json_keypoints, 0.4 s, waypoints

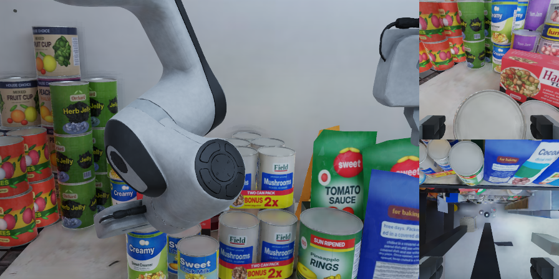R 330 -256 321, 2 -1 -100, 0 -100 1, 78. L 525 132 125, 71 42 -56, 50 -86 0, 77. Camera -88 29 421, 97 0 -24, 0 -100 0
{"right": {"points": [327.8, -255.4, 441.0, 330.4, -207.4, 320.6, 330.2, -305.4, 321.4]}, "left": {"points": [439.4, 81.7, 193.1, 549.4, 89.5, 125.3, 500.5, 173.6, 125.4]}}

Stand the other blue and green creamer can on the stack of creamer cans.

{"left": {"points": [453.3, 89.1, 172.2, 563.7, 96.1, 104.5, 514.8, 181.0, 104.4]}}
